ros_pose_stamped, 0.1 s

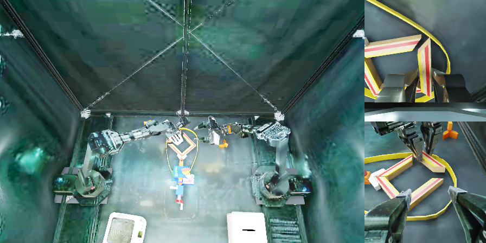R 274 -84 64, -3 94 -34, 100 3 0, 48. L 268 43 41, 17 -18 -97, 80 60 3, 18. Camera -226 20 1231, 44 -2 -90, 1 -100 2
right_pose: {position: {x: 0.2741, y: -0.0841, z: 0.0644}, orientation: {x: -0.569, y: -0.587, z: -0.402, w: 0.412}}
right_gripper: {position: 0.0480}
left_pose: {position: {x: 0.2676, y: 0.0433, z: 0.0411}, orientation: {x: 0.447, y: 0.885, z: -0.043, w: 0.120}}
left_gripper: {position: 0.0176}

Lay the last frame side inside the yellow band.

right_pose: {position: {x: 0.2741, y: -0.0840, z: 0.0643}, orientation: {x: -0.569, y: -0.587, z: -0.402, w: 0.412}}
right_gripper: {position: 0.0492}
left_pose: {position: {x: 0.2667, y: 0.0353, z: 0.0376}, orientation: {x: 0.449, y: 0.882, z: -0.055, w: 0.131}}
left_gripper: {position: 0.0000}
